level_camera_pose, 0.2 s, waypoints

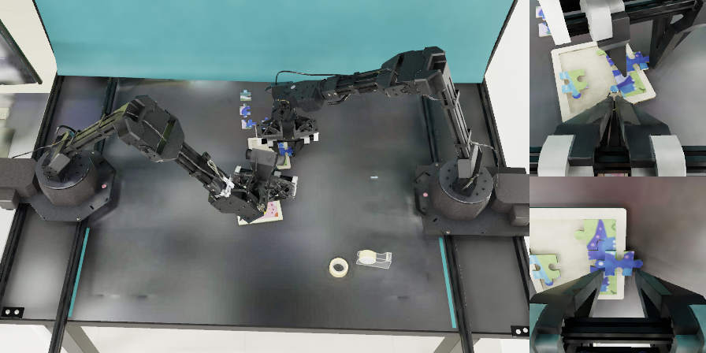R 63 1238 908, 1 100 -1, 99 -1 10, 32. L 23 1238 859, 22 42 88, 97 -3 -22, 0. Camera 1254, 0 83 56, 100 0 0
R516809477501600499599499510032 L506810465522542588597497478000

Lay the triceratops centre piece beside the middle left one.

R516810477501600499599499510025 L504812464520544587597500478000
